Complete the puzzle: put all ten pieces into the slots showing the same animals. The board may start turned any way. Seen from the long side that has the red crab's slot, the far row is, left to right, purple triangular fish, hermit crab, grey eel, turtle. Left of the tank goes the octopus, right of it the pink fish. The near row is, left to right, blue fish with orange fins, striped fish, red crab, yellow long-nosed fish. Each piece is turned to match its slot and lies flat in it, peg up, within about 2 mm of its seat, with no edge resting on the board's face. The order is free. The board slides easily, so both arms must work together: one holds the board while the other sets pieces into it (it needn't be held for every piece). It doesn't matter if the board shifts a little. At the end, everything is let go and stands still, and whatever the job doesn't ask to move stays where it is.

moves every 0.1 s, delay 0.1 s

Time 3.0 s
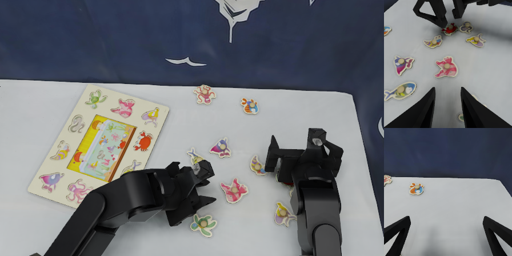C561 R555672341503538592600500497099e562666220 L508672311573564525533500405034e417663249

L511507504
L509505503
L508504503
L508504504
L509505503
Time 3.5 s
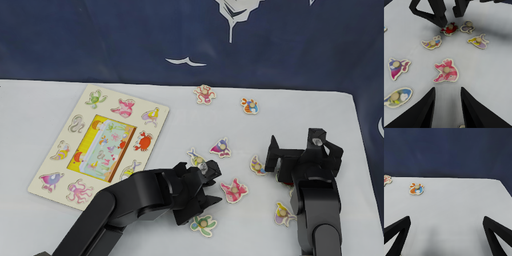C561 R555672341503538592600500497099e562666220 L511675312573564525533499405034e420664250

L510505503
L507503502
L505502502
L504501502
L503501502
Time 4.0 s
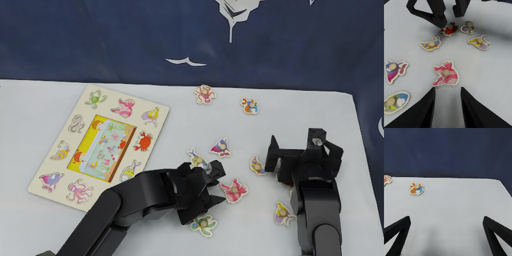C561 R555672341503538592600500497099e562666220 L513676312573564525533499405034e421664250

L503500502
L504500501
L503500501
L502500500
hold
hold
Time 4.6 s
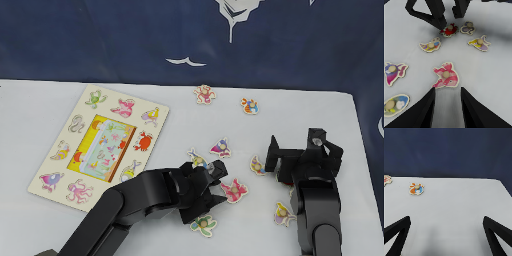C561 R555672341503538592600500497099e562666220 L514676312573564524532500405034e423664251

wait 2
L508506504
L515510507
L518511506
L510507504
L506507503
L506507504
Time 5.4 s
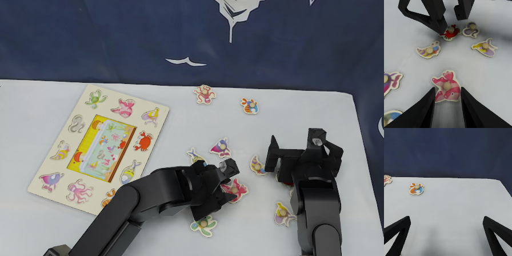C561 R555672341503538592600500497099e562666220 L519680315573564524532500405034e426664254

L509506502
L507505502
L504503501
L503504502
L504505502
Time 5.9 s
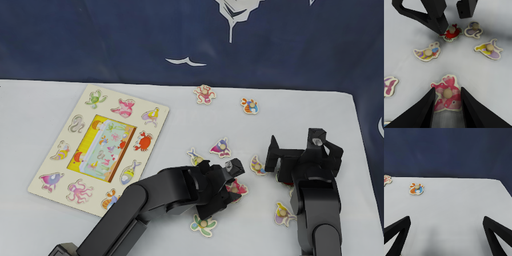C561 R555672341503538592600500497099e562666220 L522683316573564525532500405034e429664255

L504504501
L502504500
L500504500
L500502499
L499501499
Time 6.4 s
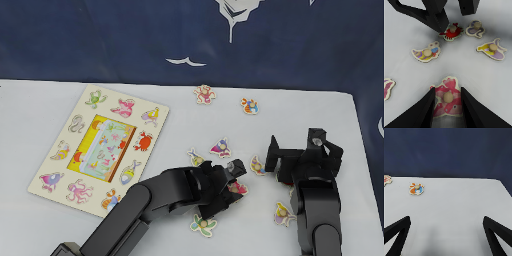C561 R555672341503538592600500497099e562666220 L523684316573564524532500405034e429664255

L499501499500500499465
L500501499500500499465
L499502499499500500481
L498502499499500500489
L499501499499500500489
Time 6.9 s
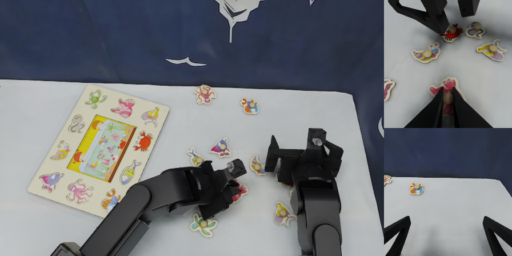C561 R555672341503538592600500497099e562666220 L523684316573563525532500405011e429664255

L499501499500500500489
L499501499
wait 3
L499492500
L499485501
L488479508501497500490
L478474514502495500490
L475477516503495500490
L471483520504493500490
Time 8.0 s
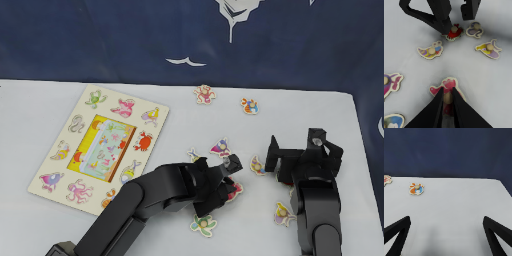C561 R555672341503538592600500497099e562666220 L518680317571566525534499406012e427664255

L469485521503491500490
L464486522503490501490
L474488515503493501490
L475489514502494501490
L472489517502493500490
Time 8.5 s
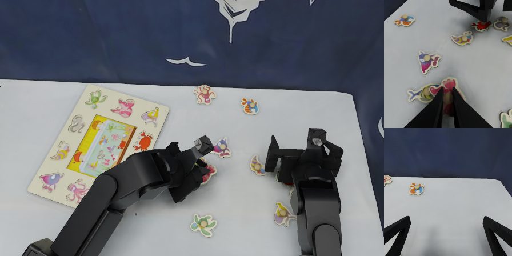C561 R555672341503538592600500497099e562666220 L505677325565568535545502411012e421663254

L463490522503491501490
L472491517502493501490
L474489516502494501490
L472487519503493501490
L463487524503491502490
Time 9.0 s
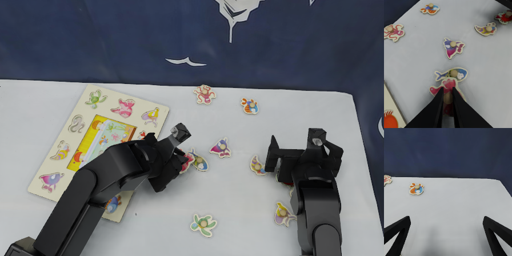C561 R555672341503538592600500497099e562666220 L492676332559570541554504416012e416661254

L472489518503493501490
L474489517503494500490
L470491518502493501490
L462491523502491502490
L472492519502493501490
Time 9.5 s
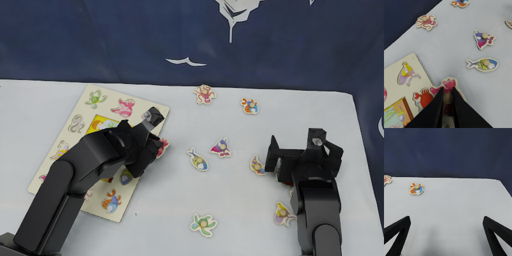C561 R555672341503538592600500497099e562666220 L478674340551570549563508423012e410659254

L473494517501493501490
L470495519500492501490
L462494523501490502490
L470494519501493502490
L472496516501493502490
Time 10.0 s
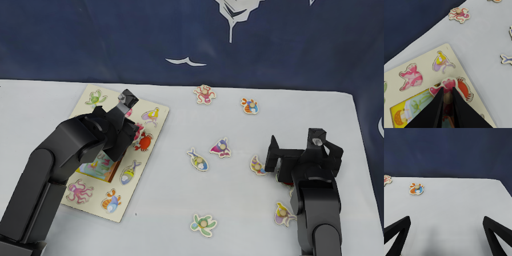C561 R555672341503538592600500497099e562666220 L464673349542572556572511432012e406657256

L468496520501491502490
L461496523501490503490
L469495519501492503490
L472498520501492502490
L472501522500492502490
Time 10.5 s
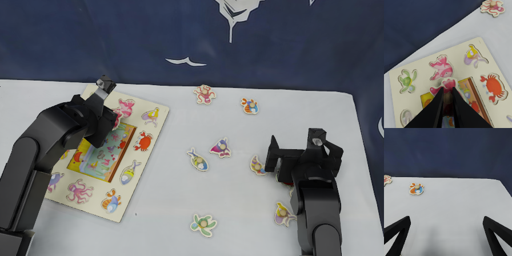C561 R555672341503538592600500497099e562666220 L453673356533573560579513440012e403655259

L470501524500491502490
L477498517501493502490
L495501511501497501490
L506504509
L510504508
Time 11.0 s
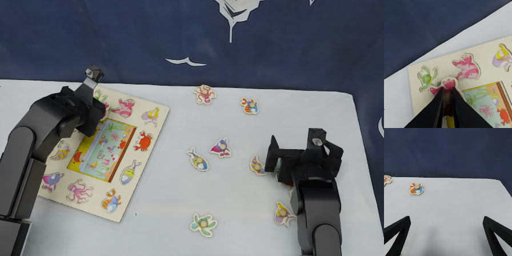C561 R555672341503538592600500497099e562666220 L444675363525574562584515448011e403654262

L515502507
L514503506
L512502506
L509500505
L509500504
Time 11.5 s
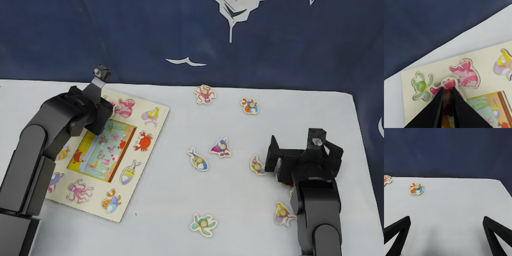C561 R555672341503538592600500497099e562666220 L448678365525574562584515448011e406654264

L510500505
L512501505
L510499505
L507497504
L505496503
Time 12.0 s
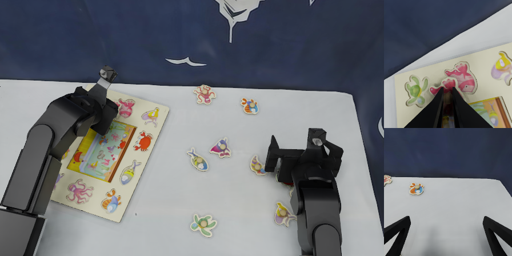C561 R555672341503538592600500497099e562666220 L450679366525574562584515448011e408655265

L505497503
L505497503
L504497502
L502498501
hold
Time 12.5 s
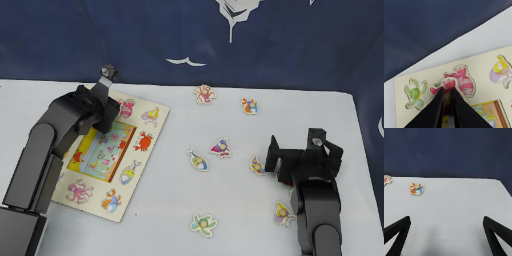C561 R555672341503538592600500497099e562666220 L451679367525574563584515448011e409655265

hold
L504501502
L506502503
L507503503
L506503502500501500490
L506504502
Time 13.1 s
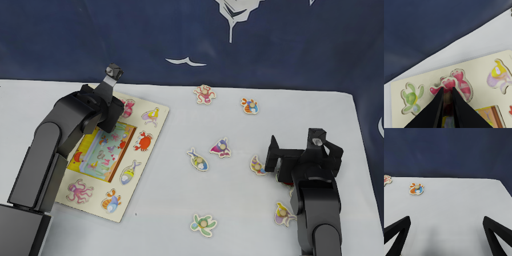C561 R555672341503538592600500497099e562666220 L454679368526573563584515448011e410655266

L505504503
L504503502
hold
hold
hold
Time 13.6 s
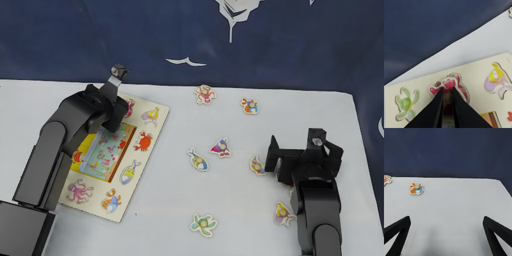C561 R555672341503538592600500497099e562666220 L455680368526574563584515447011e411655267

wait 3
L502501501
L504503502
L505503501
L506503500
L505503501
L506503501
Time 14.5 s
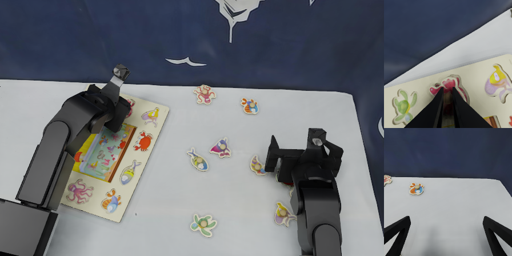C561 R555672341503538592600500497099e562666220 L457681369526573563584515448011e412655268

L506502501
L505502501
L505502501
L504502500
L503502499
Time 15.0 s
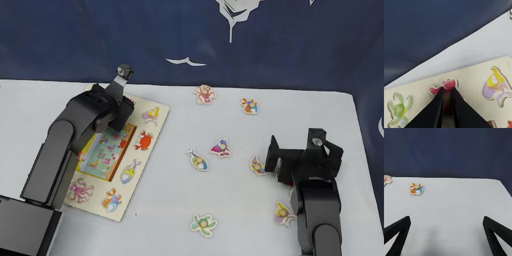C561 R555672341503538592600500497099e562666220 L458682370526573563584515448011e413655269

L502501499
L502501499
L502501499
L502501499
L501501499
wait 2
L500501499500501500515
L500501499500501500515
L500501500500500500512
L498500501
hold
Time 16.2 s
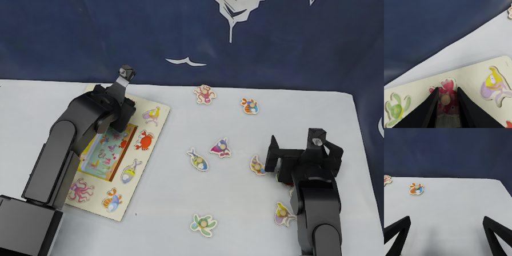C561 R555672341503538592600500497099e562666220 L459682369526573563583515447025e413655269

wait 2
L497493497
L495487493
L490476484
L480472473
L480482480
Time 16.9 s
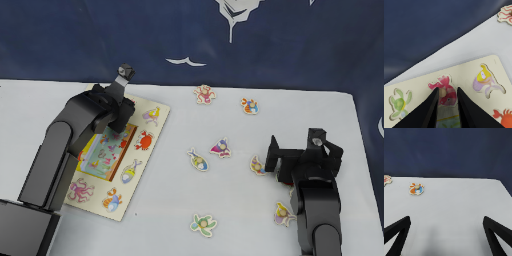C561 R555672341503538592600500497099e562666220 L457676363527575561583514446025e412656267

L490490493
L499495500
L499495500
L499495500
L498496500
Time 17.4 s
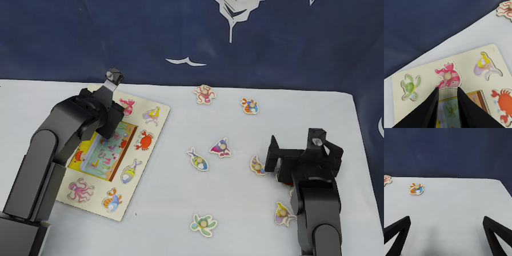C561 R555672341503538592600500497099e562666220 L455674362526573563583516447025e409656263

L498498500
hold
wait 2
L506495491500501499510
L512489483500502498510
L520488475501503497505
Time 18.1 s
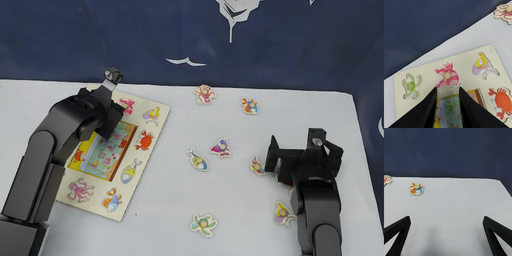C561 R555672341503538592600500497099e562666220 L455673360527574562583515446031e409657261

L525491473502504496500
L526493474501504495500
L525495474500503496500
L528495474501504496500
L530496472501504495500
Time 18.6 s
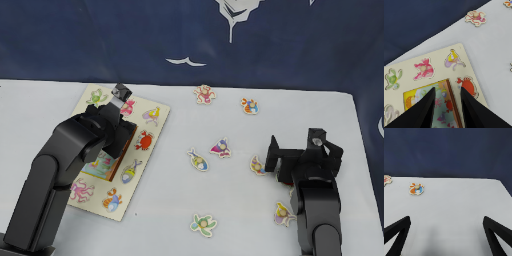C561 R555672341503538592600500497099e562666220 L464669348534571562581511443034e411660253

L531498470501504496500
L532498469501505496500
L532498471501505496500
L531499472501505496500
L533500472501505496500
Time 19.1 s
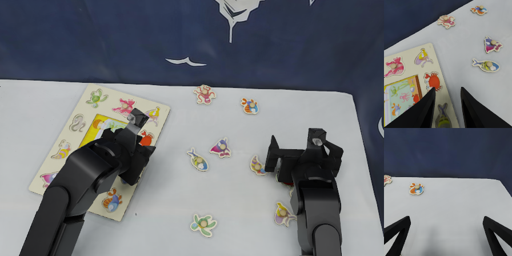C561 R555672341503538592600500497099e562666220 L476668334543568560579505439034e416664242

L532501472500504496500
L533505478500504496500
L532507485500504497500
L529510489499503498500
L521509493
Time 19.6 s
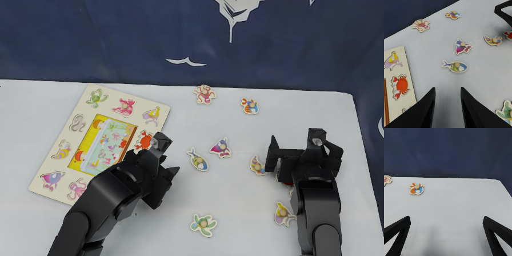C561 R555672341503538592600500497099e562666220 L488668324550564559576501435034e422666235

L515514498
L511515503
L511514505
L511511505
L509506505
